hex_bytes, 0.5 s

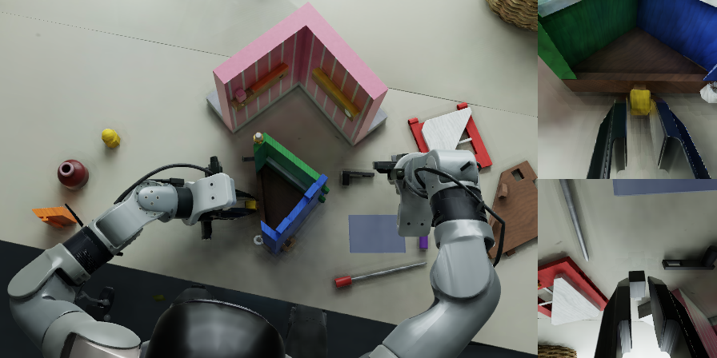R 209 894 241, -4 97 23, -100 -5 1, 13. L -30 912 195, 86 50 9, 10 0 -99, 16. Camera 936, 0 97 25, 100 0 0

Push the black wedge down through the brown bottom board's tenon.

8CA904798603942B98FFF800800800800800800FFF
